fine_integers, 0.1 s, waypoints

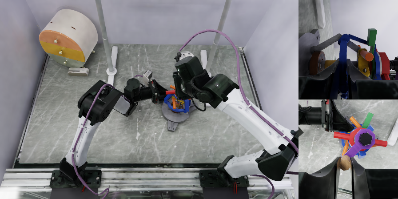R 276 -104 257, 67 19 -72, 29 -96 1, 18. L 356 -95 99, 26 -96 -1, 1 0 100, 12. Camera -175 42 954, 51 -4 -86, -1 -100 4
27639,-10355,25750,-27916,-4098,-11281,1805,35575,-9501,9865,15651,2194,2015,1187

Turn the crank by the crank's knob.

28699,-9186,25564,-27923,-3808,-11282,0,35556,-9507,9871,15626,2039,2019,0
